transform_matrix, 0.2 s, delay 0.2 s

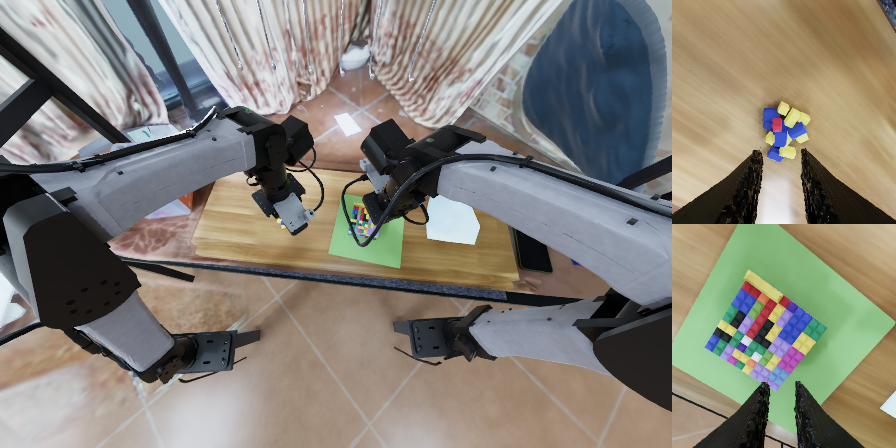R 279 -148 99, 16 5 -99, 34 -94 1, 19. L 311 85 74, -2 3 -100, -59 81 3, 28. Camera 60 -23 555, 40 -4 -92, -5 -100 2
right matrix: 0.926 0.343 0.157 0.279 0.339 -0.939 0.051 -0.148 0.165 0.006 -0.986 0.099; gripper: 0.019
left matrix: -0.806 -0.591 -0.018 0.311 -0.592 0.806 0.028 0.085 -0.002 0.033 -0.999 0.074; gripper: 0.028

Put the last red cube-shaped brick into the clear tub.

right matrix: 0.927 0.342 0.157 0.280 0.338 -0.940 0.052 -0.148 0.165 0.005 -0.986 0.099
left matrix: -0.795 -0.606 -0.027 0.314 -0.607 0.793 0.046 0.083 -0.006 0.053 -0.999 0.058
